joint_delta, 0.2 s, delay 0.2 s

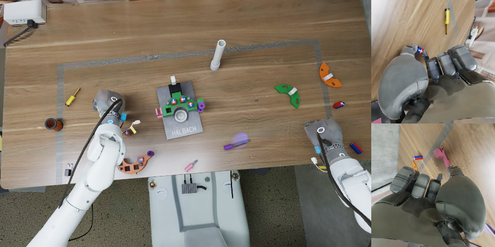R joints -108 -67 21 -128 -63 -16 36, 387 -435 61, 2 -54 -84, -100 3 -5, 23, tips -53 -145 234, -52 -174 233, -27 -142 136, -6 -143 132, 16 -145 128. L joints 40 48 39 -107 80 14 -50, 562 283 36, 3 50 -86, 100 3 5, 15, tips -45 157 224, -44 179 224, -21 153 128, -1 156 123, 20 157 118. Camera 347 29 888, 16 -2 -99, -11 -99 0

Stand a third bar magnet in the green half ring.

R500500500500500500500502t500500500i500500500 L505524491446493485477485
